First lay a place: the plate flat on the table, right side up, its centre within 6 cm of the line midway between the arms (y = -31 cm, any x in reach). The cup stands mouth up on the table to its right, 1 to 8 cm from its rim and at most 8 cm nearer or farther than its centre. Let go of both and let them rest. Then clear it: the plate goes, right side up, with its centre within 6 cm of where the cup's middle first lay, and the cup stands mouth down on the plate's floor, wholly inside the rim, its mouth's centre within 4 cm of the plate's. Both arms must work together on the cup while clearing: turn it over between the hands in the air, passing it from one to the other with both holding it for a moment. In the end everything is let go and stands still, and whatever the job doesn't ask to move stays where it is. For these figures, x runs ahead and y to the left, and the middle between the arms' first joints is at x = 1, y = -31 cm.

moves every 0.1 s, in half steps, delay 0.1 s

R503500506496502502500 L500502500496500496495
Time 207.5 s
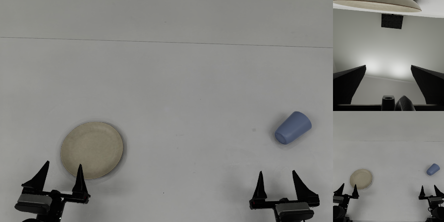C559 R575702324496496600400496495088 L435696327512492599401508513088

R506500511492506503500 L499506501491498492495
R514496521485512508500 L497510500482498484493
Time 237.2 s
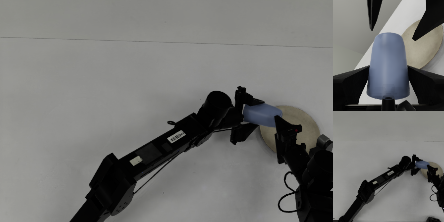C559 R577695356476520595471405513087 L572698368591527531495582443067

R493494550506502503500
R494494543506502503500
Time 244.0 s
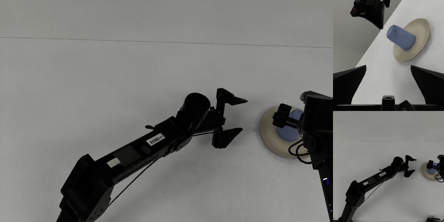C559 R596689356528572563409500540087 L557694363591527532495582443087

R501496496
R501496496
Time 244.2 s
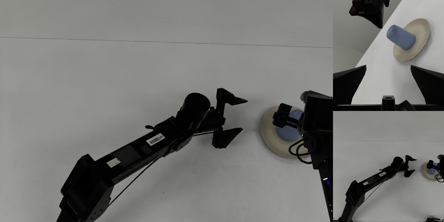C559 R595689356528572563409500540087 L557694363591527532495582443087

R500496497
R501496496
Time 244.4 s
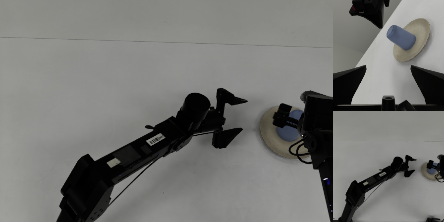C559 R595689356528572563409500540087 L557694363591527532495582443087

hold
hold
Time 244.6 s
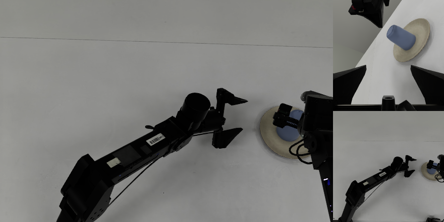C559 R596688356528572563409500541087 L557694363591527532495582443087

hold
hold
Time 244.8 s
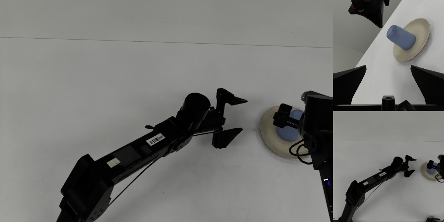C559 R596688356528572563409500541087 L557694363591527532495582443087

hold
hold
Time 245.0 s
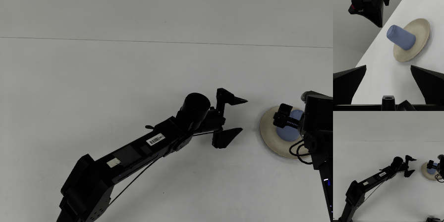C559 R596688356528572563409500541087 L557694363591527532495582443087

hold
hold
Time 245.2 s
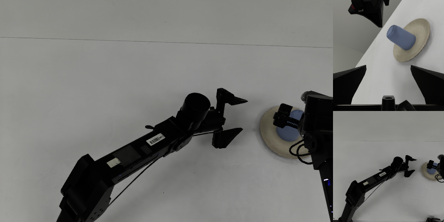C559 R596688356528572563409500541087 L557694363591527532495582443087

hold
hold
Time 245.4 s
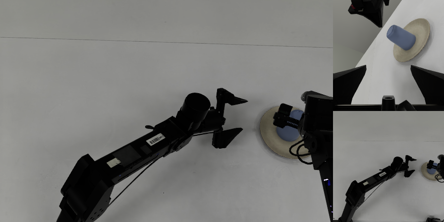C559 R596688356528572563409500541087 L557694363591527532495582443087

hold
hold
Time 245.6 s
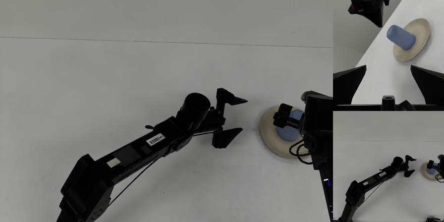C559 R596688356528572563409500541087 L557694363591527532495582443087

hold
hold
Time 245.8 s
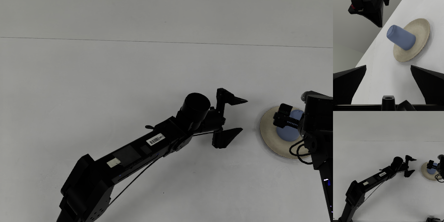C559 R596688356528572563409500541087 L557694363591527532495582443087

done
